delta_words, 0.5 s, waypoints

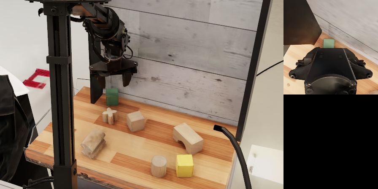R -61 467 679, -5 93 37, 99 0 15, 42. Camera 541, 0 60 80, 100 0 0

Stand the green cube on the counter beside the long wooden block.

R left 6 down 51 away 5 tipaway 2 cw 3 tipleft 1 open 1
